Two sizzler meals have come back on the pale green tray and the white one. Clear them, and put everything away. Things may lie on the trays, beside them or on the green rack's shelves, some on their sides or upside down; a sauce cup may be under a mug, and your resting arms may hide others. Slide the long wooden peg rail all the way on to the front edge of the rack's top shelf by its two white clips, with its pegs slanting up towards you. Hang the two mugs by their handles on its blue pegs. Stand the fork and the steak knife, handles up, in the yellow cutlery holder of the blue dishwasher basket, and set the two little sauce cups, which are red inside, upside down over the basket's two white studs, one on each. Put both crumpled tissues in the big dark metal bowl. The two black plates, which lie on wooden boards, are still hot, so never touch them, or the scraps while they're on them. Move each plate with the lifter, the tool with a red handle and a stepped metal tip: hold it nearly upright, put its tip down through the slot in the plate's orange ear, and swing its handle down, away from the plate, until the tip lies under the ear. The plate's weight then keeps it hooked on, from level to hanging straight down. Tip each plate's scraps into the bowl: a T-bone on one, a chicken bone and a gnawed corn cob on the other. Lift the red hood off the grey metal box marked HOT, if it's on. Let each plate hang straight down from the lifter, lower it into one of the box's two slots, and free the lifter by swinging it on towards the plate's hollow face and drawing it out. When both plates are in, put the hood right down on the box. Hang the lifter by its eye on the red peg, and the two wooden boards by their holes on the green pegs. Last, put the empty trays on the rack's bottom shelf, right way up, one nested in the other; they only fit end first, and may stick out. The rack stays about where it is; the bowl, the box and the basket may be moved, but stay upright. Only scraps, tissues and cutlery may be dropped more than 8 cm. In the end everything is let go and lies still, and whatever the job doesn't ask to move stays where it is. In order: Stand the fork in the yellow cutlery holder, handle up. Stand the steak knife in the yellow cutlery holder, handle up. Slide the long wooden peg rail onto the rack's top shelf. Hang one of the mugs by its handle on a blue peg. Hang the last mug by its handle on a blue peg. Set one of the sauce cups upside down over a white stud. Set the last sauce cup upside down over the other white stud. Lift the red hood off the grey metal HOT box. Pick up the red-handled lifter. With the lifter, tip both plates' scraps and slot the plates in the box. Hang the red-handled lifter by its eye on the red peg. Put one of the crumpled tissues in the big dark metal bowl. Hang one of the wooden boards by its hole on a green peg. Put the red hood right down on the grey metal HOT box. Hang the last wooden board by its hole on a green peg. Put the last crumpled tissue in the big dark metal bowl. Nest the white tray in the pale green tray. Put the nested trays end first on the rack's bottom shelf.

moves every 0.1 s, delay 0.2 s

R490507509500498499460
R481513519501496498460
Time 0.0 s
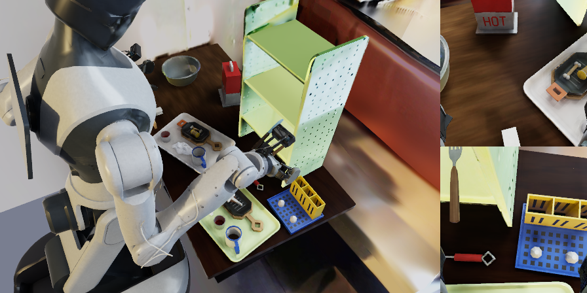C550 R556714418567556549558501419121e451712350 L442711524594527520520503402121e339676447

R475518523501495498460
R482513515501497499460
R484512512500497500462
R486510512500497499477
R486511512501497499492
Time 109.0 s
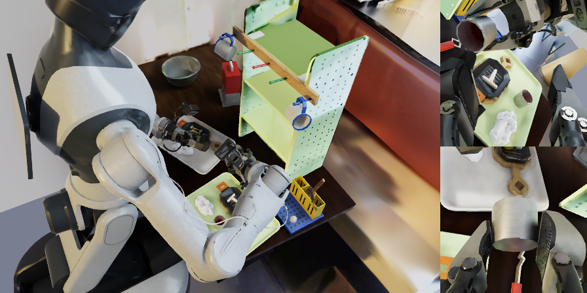C550 R511730440454542578567459562040e499682327 L491720440588503453467434433058e360698482

R526513486488496486490e517479504 L515479488514510506500
R527516482488496486490e517477502 L515480487513510506500
R519510486492498490490 L510486492508506504500e524508503
R518509486493499492490 L509487491507506503500e524507501
R521514481490498490490 L509494490511507506500
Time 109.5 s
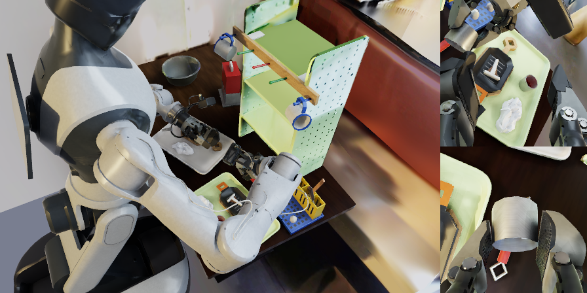C550 R523737433461568562551460576040e507674329 L498711434577527442462446425058e373702489

R519511483492499491490e509483499 L509490491509506503500
R520508482492498490490e509480498 L509493488509506504500
R525510475489496486490 L509498485512508507500
R519504484493498490490 L507496488508506504500
R517502484493497491490 L506501487508506505500
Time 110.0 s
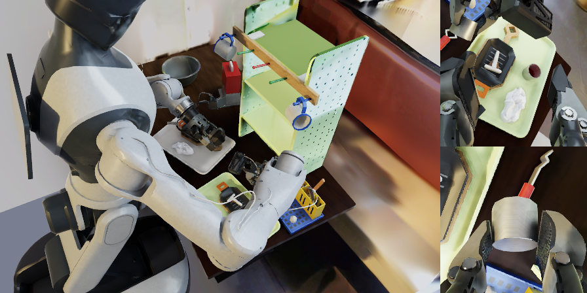C550 R532744424473583549541464584040e510668329 L501709429566545440459456421058e388705490

R522504478489495487490e507483500 L505510482512508509500
R526502476488495485490e507480500 L505515477513510509500
R527499476489494485490 L502521475513510509500
R516498485494497491490 L501516484508506506500
R511498488495498493490 L499515485506505504500
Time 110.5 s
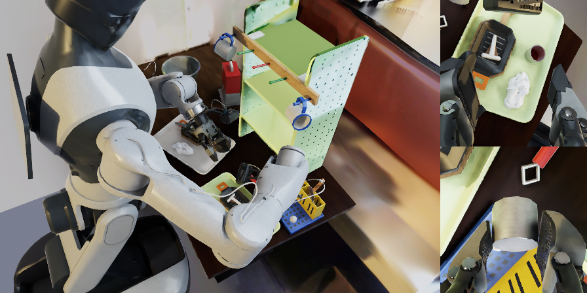C550 R544746413490594532527472592040e512662329 L504714421550565443452465419058e407704490

R514499485493496491490 L496525482508507505500e521493503
R517498484493496490490 L494527478508508506500e524491503
R517496485493497490490 L493527480508508502500
R516496484493496490490 L491527478508508498500
R516496484493496490490 L488529478508509498500
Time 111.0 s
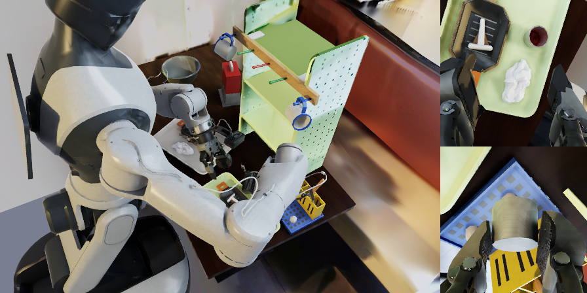C550 R552746406504598521517479596040e513657328 L502725412538576447445472421058e418702489

R510498490495498494490 L491518485505506499500
R511499489495497493490 L491518487504504495500
R516499486493496490490 L489521484505505490500e494501504
R515500485493497490490 L482525484506506492500e492502504
R512503489495497492490 L490522488504504494500
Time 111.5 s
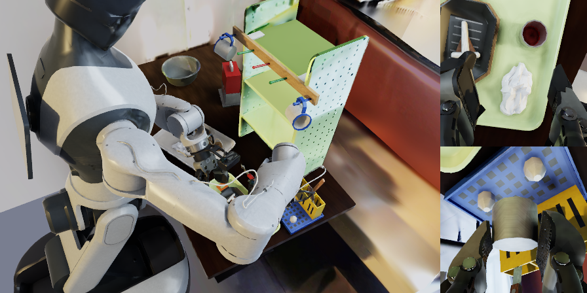C550 R559745399519598510509488599040e514652328 L499735403539578452435486425058e420702487

R508507493496498495490 L497519490502502496500
R505508494497498496490 L499517492502501498500
R504508494498499497490 L499512492501501498500
R503507495498499498490e503494505 L499510493
R503506496e504492506 L498509495501500499500
